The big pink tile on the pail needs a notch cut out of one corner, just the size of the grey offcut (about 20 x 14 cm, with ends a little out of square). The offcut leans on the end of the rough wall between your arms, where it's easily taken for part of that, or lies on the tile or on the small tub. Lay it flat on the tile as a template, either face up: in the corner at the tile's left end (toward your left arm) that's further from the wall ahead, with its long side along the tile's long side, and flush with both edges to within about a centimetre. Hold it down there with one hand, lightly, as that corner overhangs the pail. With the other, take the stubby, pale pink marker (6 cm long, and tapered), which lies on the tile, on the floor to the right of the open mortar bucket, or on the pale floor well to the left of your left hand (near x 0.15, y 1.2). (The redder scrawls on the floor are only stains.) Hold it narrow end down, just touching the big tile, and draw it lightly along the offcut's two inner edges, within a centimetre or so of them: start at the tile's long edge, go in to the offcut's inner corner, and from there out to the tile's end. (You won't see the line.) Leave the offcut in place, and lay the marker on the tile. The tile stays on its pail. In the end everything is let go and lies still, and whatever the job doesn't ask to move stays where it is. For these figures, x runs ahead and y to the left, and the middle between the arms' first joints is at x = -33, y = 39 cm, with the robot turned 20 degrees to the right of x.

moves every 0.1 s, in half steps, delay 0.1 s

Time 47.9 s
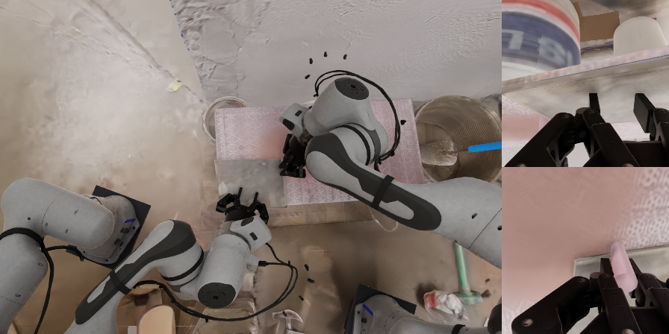C580 R531726288474591468509470405019e619627218 L507728272520575563404500530042e387663183

R513512557 L500512502
R513506559e500532544 L500512502
R513506565 L500510502
R512504553 L500510502
R514508543 L500508502
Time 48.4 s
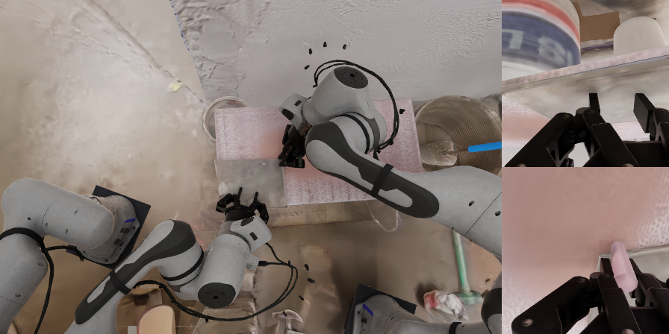C580 R531726294473591470509471405019e619630223 L507728272520575563404501529042e387663183

R514512537 L500506502
R514508535496500494490 L500506502
R514510535498500494490 L500504502
R516510533 L500504502
R517512527 L500502502
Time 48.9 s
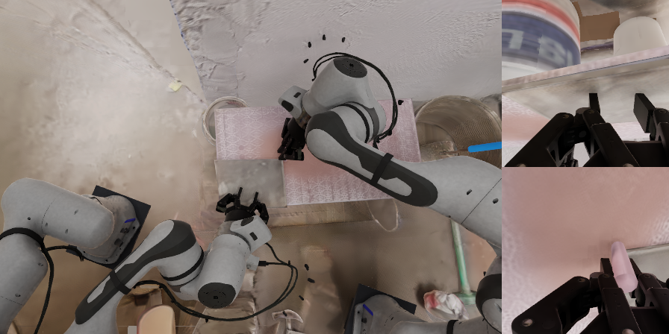C580 R530725298473591469509470405019e619633226 L507728272520575563404501529042e387663183

R517512523498500494490
R517512519498500494490
R519512517500500494490 L500500502
R519512515500500494490
R519512515500500494490 L500498502
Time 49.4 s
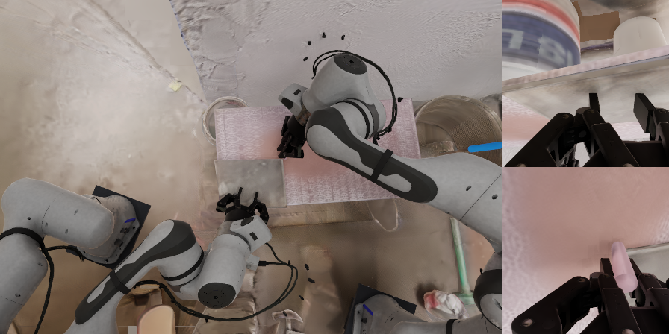C580 R530725299472591468509470405019e619634227 L507728272520575563404501529042e387663183

R519510515500500494490
R519510515500500494490
R500500500500500500490
L500498502
L500496502
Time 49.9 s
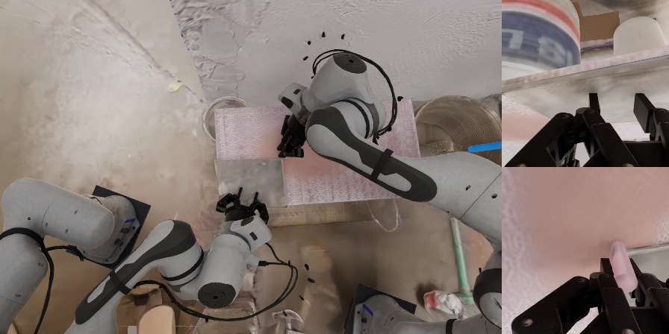C580 R530725300472591468509470405019e619635228 L507728272520575563404501529042e387663183

hold
L500496502
L500496502
L500496502
L500496502
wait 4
R504500502
R508500506
R512500511
R515500515 L500496502
R515498513 L500498502
R517494513
R516492509502484500490
R514490505504468502490
R510490496506438502490
R504490492506414504490
R500490490506400504490
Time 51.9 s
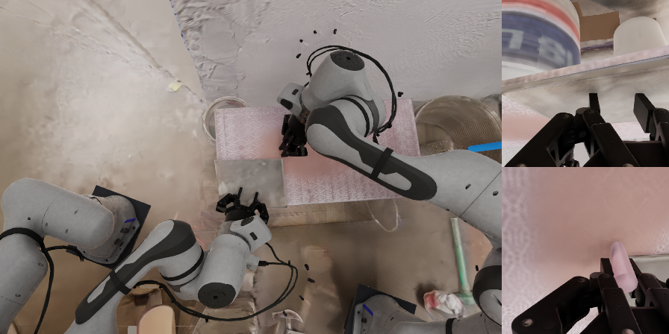C580 R532725299480592466530473409019e618637230 L507728272520575563404501529042e387663183

R496490490506394506490
R496490490506392506490
R498490490504390508490
R502490490504390508490
R505490488504390506490e468506502
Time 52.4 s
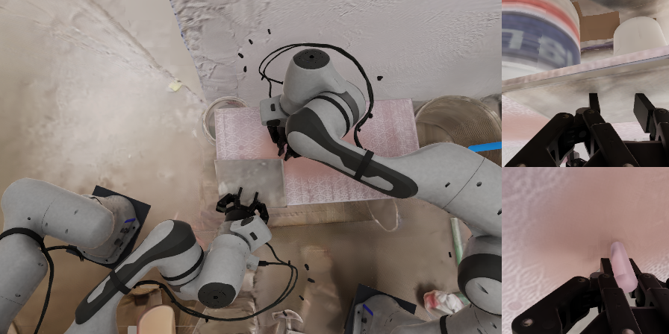C580 R532726297502594466582479446019e613641234 L507728272520575563404501529042e387663183

R508490490504390506490e474496493
R511490488506390504490
R510490490504420502490
R512490491500452500490
R514490493498476500490
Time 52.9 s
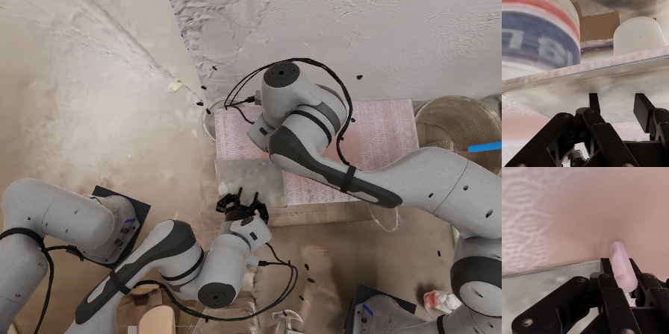C580 R532726296515596475599484497019e610642234 L507728272520575563404501529042e387663183

R516490493498486498490
R516490493498490498490
R516490493498492498490
R516490493498494498490
R514490495
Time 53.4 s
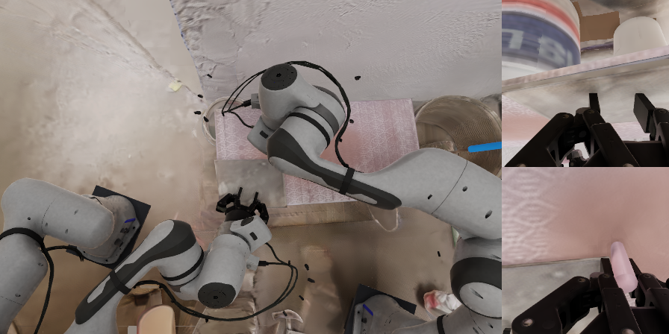C580 R532726295516596475599484502019e610641234 L507728272520575563404501529042e387663183

R510490498
R506492498
R502496498
hold
R496502496
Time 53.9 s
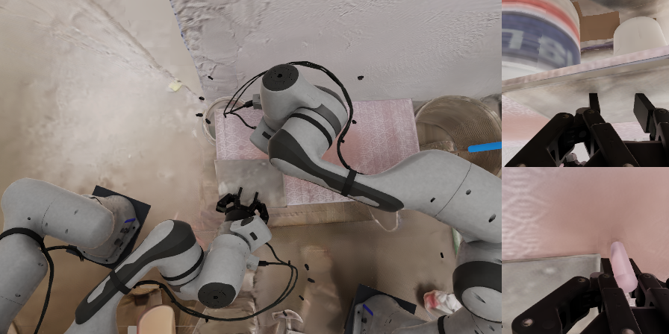C580 R534724295518595476598483503019e610640233 L507728272520575563404501529042e387663183

R496502498
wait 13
R498502504
R498506506500500498490
R498508508
R498510510
R496512508
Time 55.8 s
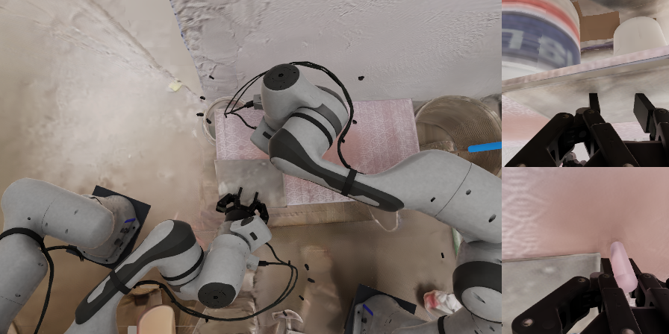C580 R535725295517595475598483503019e610640233 L507728272520575563404501529042e387663183

R494512508
R494512508
R494512508
R494512508 L500498502
R494512508 L500500502
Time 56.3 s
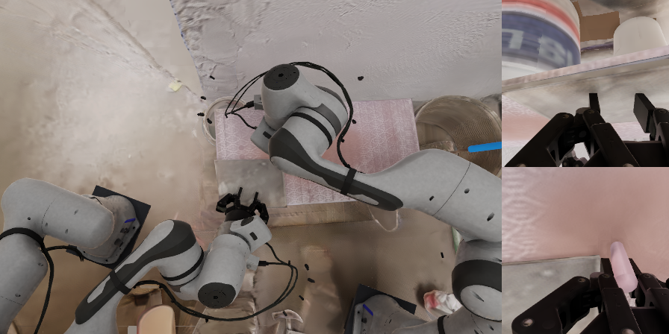C580 R535726295517595475598483503019e610641233 L507728272520575563404501529042e387663183

R488514507
R482516507
R472516507
R466520506502498500490
R460524506
R456522506502498502490
R454526506
R452524506 L500500502
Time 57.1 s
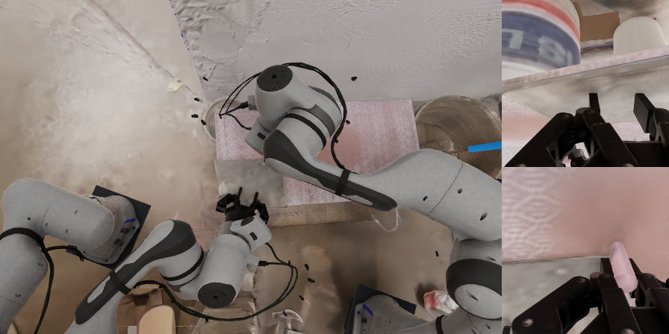C580 R530726295517596476599484504019e608642234 L507728272520575563404501529042e387663183

R450524506502502502490 L500500502
R450524506 L500500502
R450526506502504502490 L500500502
R450530506
R450532506502504502490
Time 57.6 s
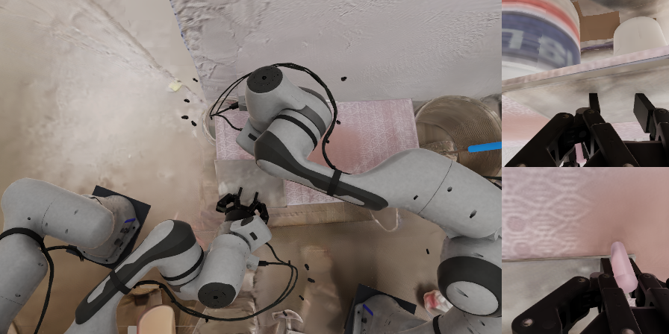C580 R524726295515596476599486505019e605644235 L507728272520575563404501529042e387663183

R448536506
R446532505
R446532505502504502490
R444534503
R446532503
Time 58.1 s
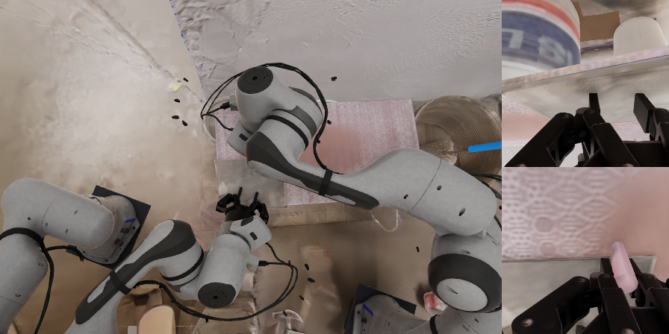C580 R518726295513596477599488506019e601646236 L507728272520575563404501529042e387663183

R446536503502504502490
R446534503
R446530503 L498502500
R446528503500506502490
R446528503
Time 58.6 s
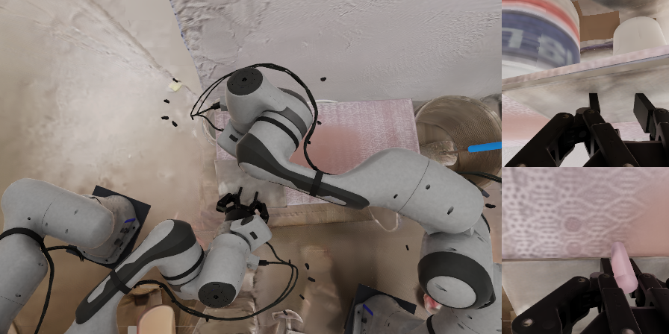C580 R511726295511597478599490506019e597649237 L507728272520575563404501529042e387663183

R448530504500506502490e461534510
R442534505502506502490
R442532501500506502490 L498504498
R444528499500506502490 L498504498
R444526499498506504490 L498504498
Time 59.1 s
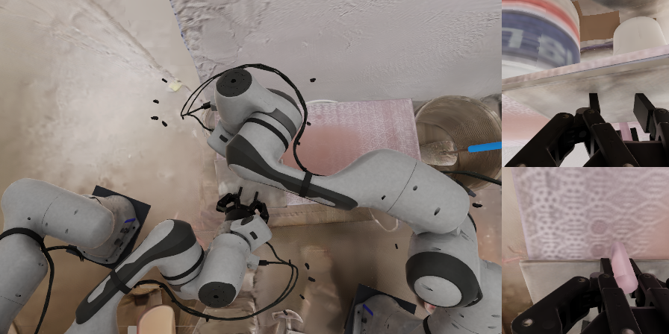C580 R504726296510597479599491506019e593651237 L507728272520575563404501529042e387663183

R446524499498506502490 L498504498
R448520500498506502490e460538508 L498504498
R442522501500506502490 L498504498
R444524499500506502490
R450528500500506502490
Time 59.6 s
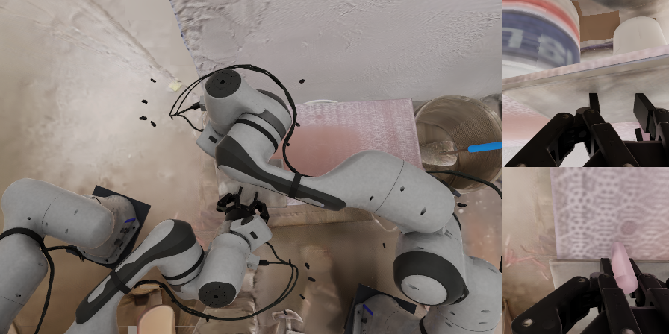C580 R497726295507598480600494507019e588654237 L507728272520575563404501529042e387663183

R454530502500506500490 L498502498
R456526504500506500490
R456528504500506500490
R456532502500506500490
R456532502500506498490
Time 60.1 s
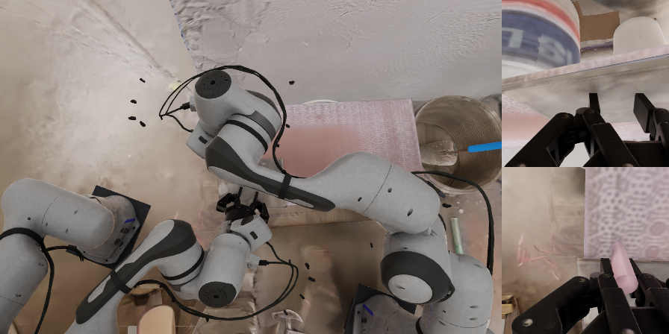C580 R490727295504598480600497507019e583658237 L507728272520575563404501529042e387663183

R458534502500506498490 L498500498
R462536502500506498490 L498498498
R468538500500506496490e460544498 L498496498
R466542502500506498490 L498496498
R466542500500506498490 L498494498
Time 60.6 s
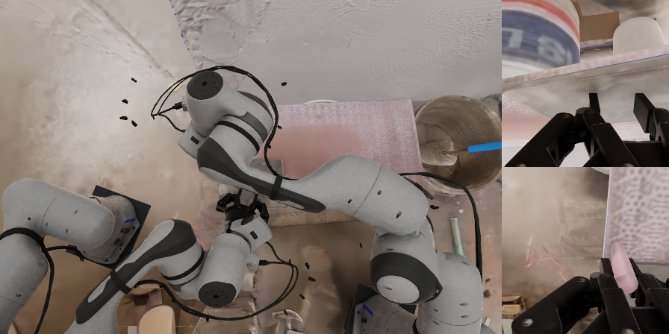C580 R485727295502598481600499507019e579661236 L507728272519575563404501529042e387663183

R468546500500506498490 L498494498
R472542501500506496490 L498494498
R478546499498506496490 L498494498
R484542499498506496490 L498494498
R488542499498506494490e476532501 L500496498
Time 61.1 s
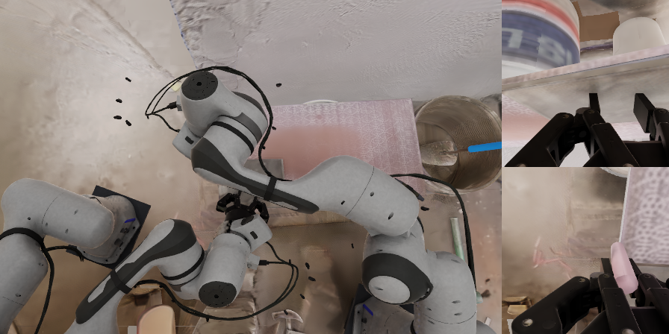C580 R482727296501598481600500506019e577663236 L507728272519575563404501529042e387662183

R488544497498506494490 L498496498
R490544498498506494490 L500498498
R492542496498506496490
R494542496498504496490 L500500500
R494542496498504496490
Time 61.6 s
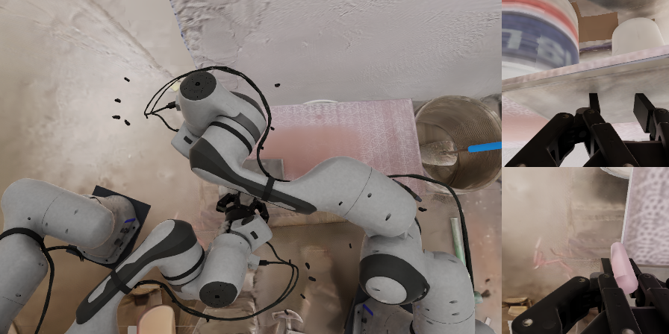C580 R482727296501598481600500506019e576663236 L507728272519576563404500528042e388662183

R494540496498504496490 L500502500
R494540496498504496490
R500500500500500500490 L500504500
L500506500
L500506500
L500506500
R504506500 L500506500
R504506500 L500506500
R504506500 L500506500
R504506500 L500506500
R504508498 L500506500
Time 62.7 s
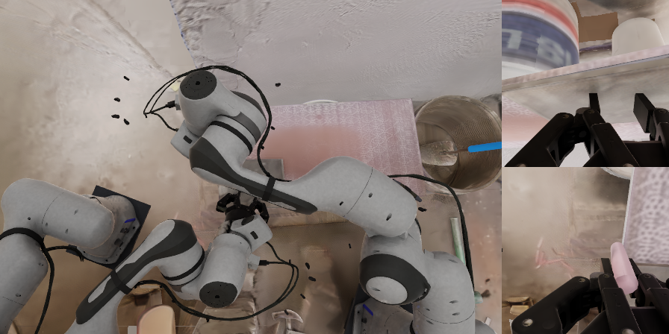C580 R481726296501598482600501506019e576663236 L507728272519576563404500528042e388662183

R502508498 L500506500
R502506498 L500506500
R502502498 L500506500
L500506500
L500506500
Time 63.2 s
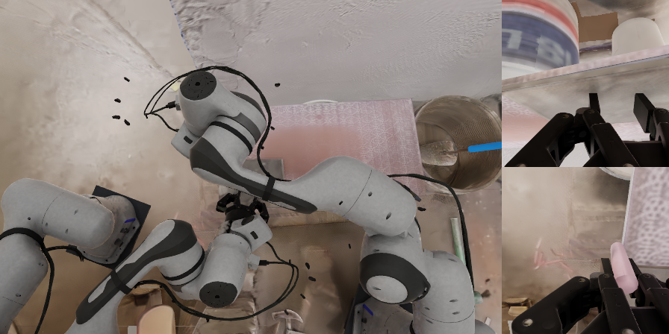C580 R482727296501598482600500506019e576663236 L507728272519576563404500528042e388662183

R500486498 L500506500
R500472498 L500508500
R522462501 L500508500
R542456504 L500506500
R578462506500502496490 L500506500
R610470501498502490490 L500506500
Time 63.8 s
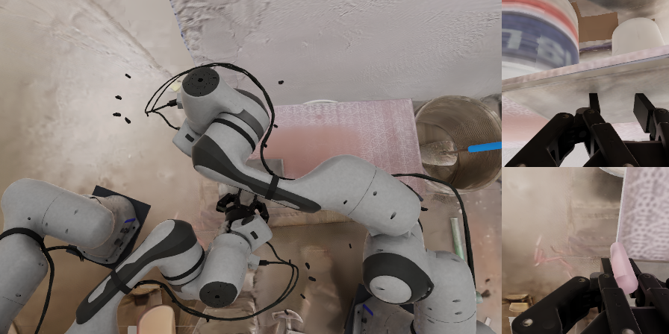C580 R485723297501598481600501506019e580661236 L507728272519576563404500528042e388662183

R632480496497502486490 L500506500
R643488489495500482490 L500504500
R647494483493500480490 L500504500
R647494479493500480490
R643494479493500480490 L500502500
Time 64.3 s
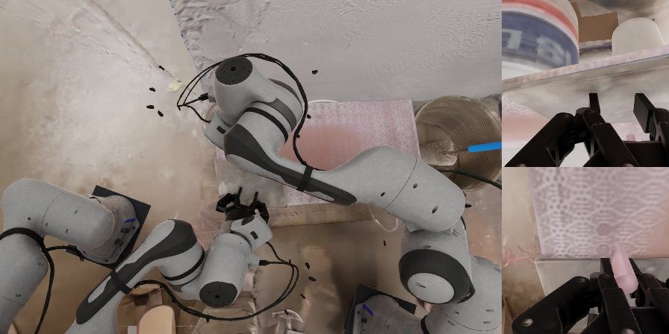C580 R509722298510597478599491504019e593651237 L507728272519576563404500528042e388662183

R641492479495500480490e562426461
R619496480495498486490e550432458
R599500481496498490490
R575504485500498494490 L500500500
R557508489
